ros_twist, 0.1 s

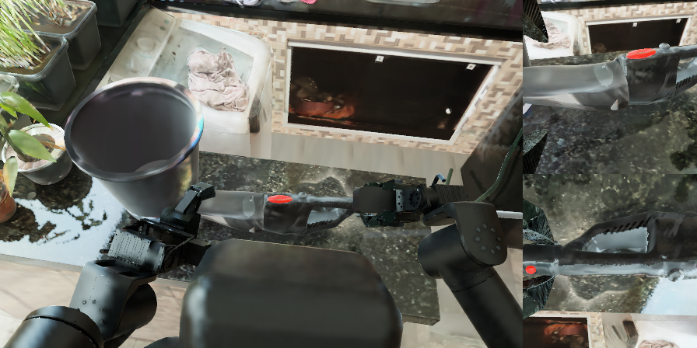R 495 -168 76, 41 33 -85, 88 11 47, 37. L 385 166 137, 67 -21 -71, -70 13 -70, 95. Camera -2 1 867, 57 8 -82, 15 -99 0

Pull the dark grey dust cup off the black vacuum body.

right_twist: {linear: {x: 0.000, y: 0.000, z: 0.000}, angular: {x: 0.00, y: 0.00, z: 0.00}}
right_gripper: {position: 0.000}
left_twist: {linear: {x: 0.161, y: -0.020, z: -0.167}, angular: {x: 0.00, y: 0.00, z: 0.00}}
left_gripper: {position: 0.095}
